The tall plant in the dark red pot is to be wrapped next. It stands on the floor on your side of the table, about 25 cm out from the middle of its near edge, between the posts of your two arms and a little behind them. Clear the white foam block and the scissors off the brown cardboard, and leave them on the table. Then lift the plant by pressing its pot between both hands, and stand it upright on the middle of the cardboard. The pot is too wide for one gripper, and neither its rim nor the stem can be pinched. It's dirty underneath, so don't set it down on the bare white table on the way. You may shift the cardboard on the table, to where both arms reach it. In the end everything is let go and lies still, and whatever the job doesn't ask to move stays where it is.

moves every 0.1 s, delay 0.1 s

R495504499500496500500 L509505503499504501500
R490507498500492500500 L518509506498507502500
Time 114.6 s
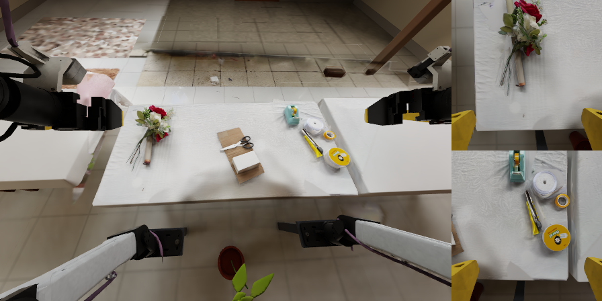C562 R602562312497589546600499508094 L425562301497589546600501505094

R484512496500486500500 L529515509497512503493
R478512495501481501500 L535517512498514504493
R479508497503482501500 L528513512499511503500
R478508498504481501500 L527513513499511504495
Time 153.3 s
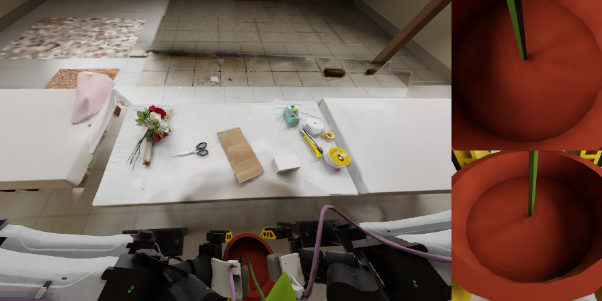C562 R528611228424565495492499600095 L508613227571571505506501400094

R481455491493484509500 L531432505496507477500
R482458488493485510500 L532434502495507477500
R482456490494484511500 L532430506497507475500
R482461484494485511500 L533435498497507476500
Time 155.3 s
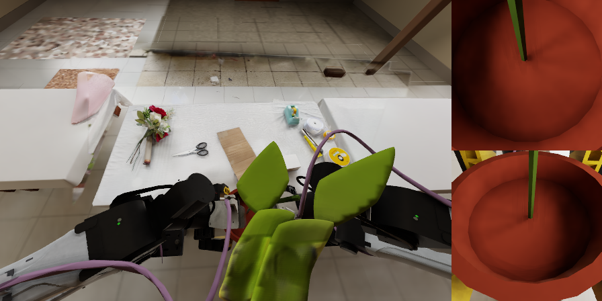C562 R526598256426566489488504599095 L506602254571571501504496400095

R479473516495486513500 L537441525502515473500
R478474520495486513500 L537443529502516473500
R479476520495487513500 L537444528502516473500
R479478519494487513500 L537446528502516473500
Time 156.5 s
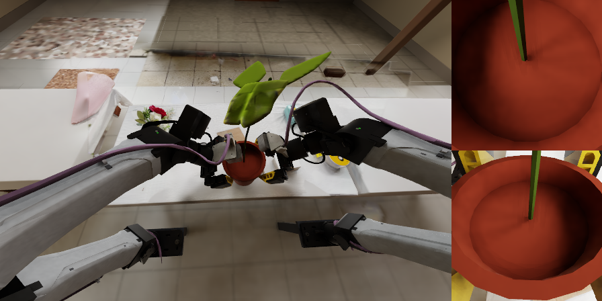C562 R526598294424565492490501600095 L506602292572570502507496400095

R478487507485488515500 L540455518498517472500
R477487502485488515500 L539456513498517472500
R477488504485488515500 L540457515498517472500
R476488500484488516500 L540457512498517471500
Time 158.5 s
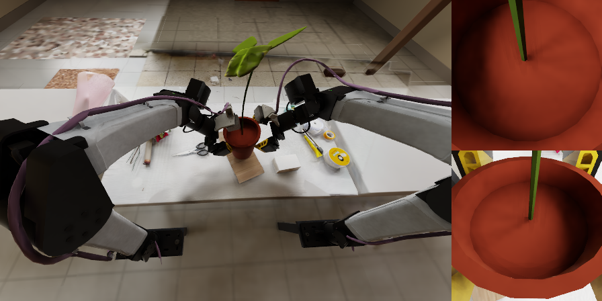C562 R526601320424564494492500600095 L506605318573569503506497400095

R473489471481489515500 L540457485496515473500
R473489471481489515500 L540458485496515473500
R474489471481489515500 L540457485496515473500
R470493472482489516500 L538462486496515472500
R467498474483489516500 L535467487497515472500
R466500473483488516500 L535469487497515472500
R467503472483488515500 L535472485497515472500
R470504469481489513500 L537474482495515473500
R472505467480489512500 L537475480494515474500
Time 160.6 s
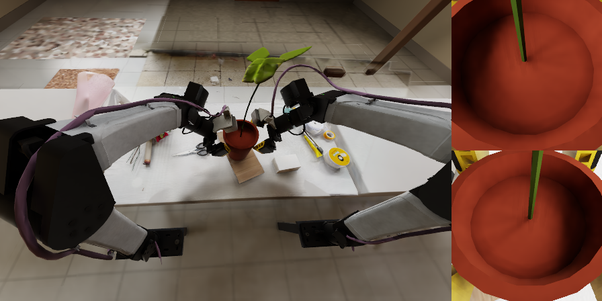C562 R526606321426567495494500600095 L504608319573569503507497400095

R531505485488499500500 L476491485492503494500
R531504483488498501500 L475494481491504494500
R521507476485497501500 L485498478489505494500
R516507473483496501500 L489496477489505493500
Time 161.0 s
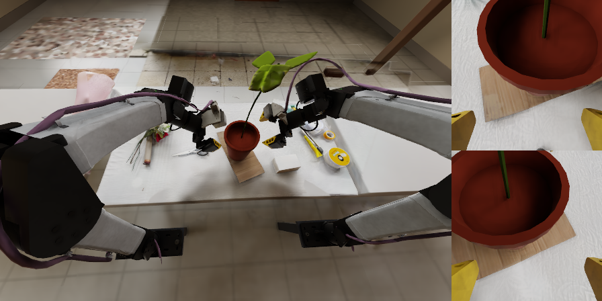C562 R535603326426567503497493600095 L495604322572568510509505401095

R512507472482495502500 L493494477488505493500
R512505473482496502500 L493493478489504493500
R511502475483497503500 L495492480489504492500
R504503474482497503500 L501492480489504492500
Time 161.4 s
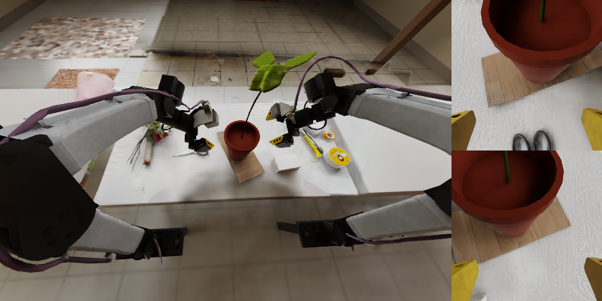C562 R541602327427568504497490599095 L489604322571570510509506401095

R502503474482496504500 L503492481489504492500
R501504475482497504500 L503492482489504492500
R503504475482497504500 L502491483490503491500
R503504475482497504500 L501491484490503491500
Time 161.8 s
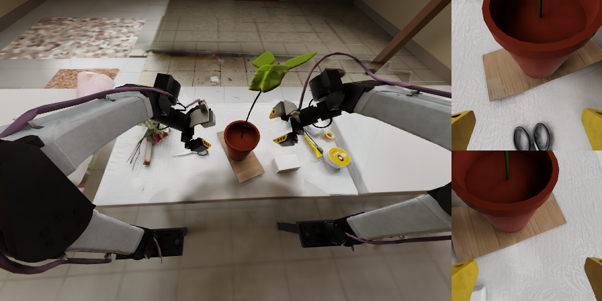C562 R544600327427568505496488599095 L486602321571570510508507401094

R502502476482497504500 L501491484490503491500
R500503476482497505500 L504492483490503491500
R497505474482498505500 L507493483489503491500
R496507473481498505500 L510494482489503491500
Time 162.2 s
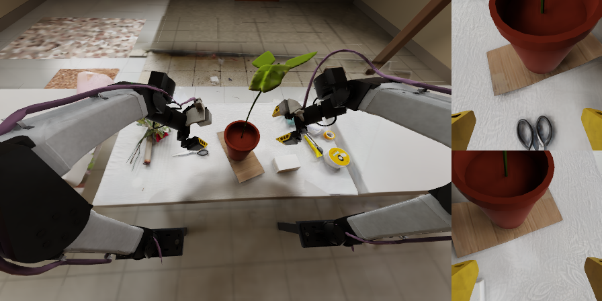C562 R547599328427568506496486599095 L483601322570570512508508401094

R494508473480498505500 L510495483488503491500
R494510473480498505500 L510496483489503491500
R494511473479498505500 L510496483489503491500
R495512474480498504500 L510497485489503491500
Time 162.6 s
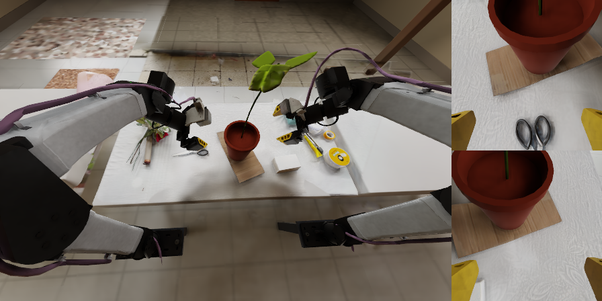C562 R547597327427568506495486599095 L483600321571570510508507401094

R496512477482498503500 L509497487491502492500
R498511481485499502500 L507499491493502494500
R499506485489499501500 L505502494495501496500
R500503489493500500500 L503503497496501498500
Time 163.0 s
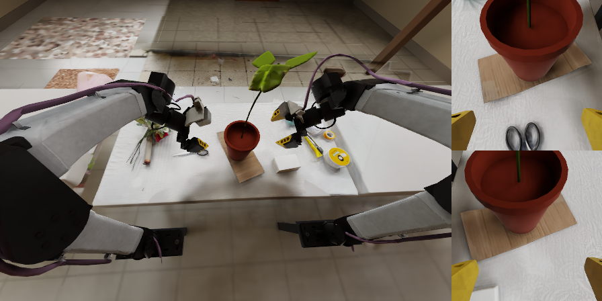C562 R545600324424565498494497600095 L485599318575566505506501400094

R501502493495500499500 L502504499
R501503496 L501503500
R501502499
hold
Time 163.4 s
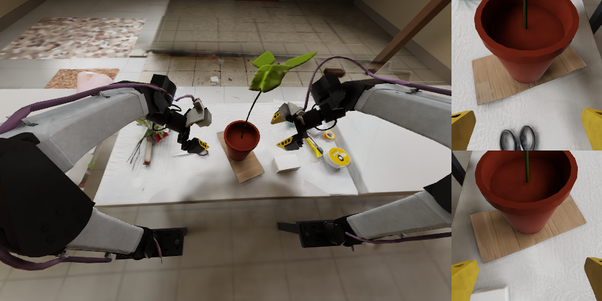C562 R546600321424565494494502600095 L485600317576565503506497400094

hold
hold
hold
hold
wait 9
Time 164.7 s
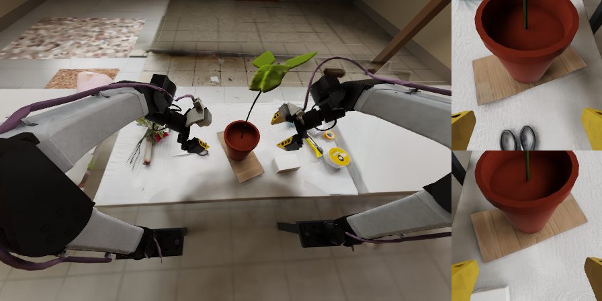C562 R546600321424565494494503600095 L485599318576565503506497400094

hold
hold
hold
hold
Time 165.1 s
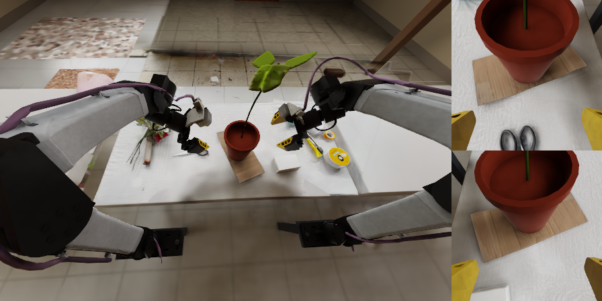C562 R546600321424565494494503600095 L485599318576565503506497400094

done
